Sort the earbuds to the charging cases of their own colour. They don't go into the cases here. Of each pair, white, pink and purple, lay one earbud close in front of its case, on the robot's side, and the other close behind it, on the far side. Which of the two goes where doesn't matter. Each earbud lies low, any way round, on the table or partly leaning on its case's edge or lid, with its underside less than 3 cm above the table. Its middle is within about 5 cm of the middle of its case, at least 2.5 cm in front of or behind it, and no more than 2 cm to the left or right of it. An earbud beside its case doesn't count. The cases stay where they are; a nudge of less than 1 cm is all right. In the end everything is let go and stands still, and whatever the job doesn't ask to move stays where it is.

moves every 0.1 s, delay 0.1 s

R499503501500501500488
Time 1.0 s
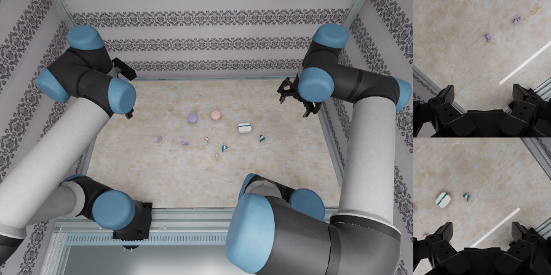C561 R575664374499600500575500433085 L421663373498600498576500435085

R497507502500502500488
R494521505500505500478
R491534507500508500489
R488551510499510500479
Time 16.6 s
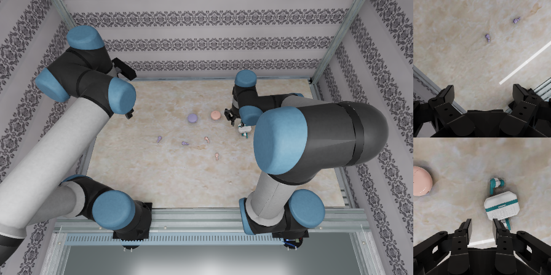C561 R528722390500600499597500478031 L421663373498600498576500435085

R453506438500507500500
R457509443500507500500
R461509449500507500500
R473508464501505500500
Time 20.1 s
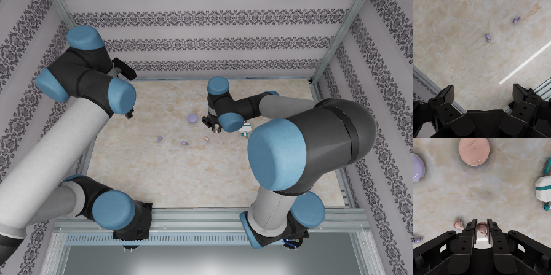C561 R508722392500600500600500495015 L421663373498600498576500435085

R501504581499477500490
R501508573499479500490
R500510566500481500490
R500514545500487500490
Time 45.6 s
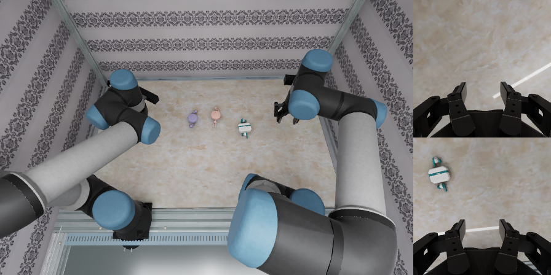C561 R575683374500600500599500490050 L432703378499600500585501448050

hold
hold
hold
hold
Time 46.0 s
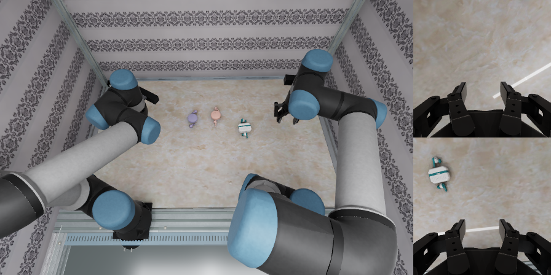C561 R575683374500600500599500490050 L432703378499600500585501448050

done
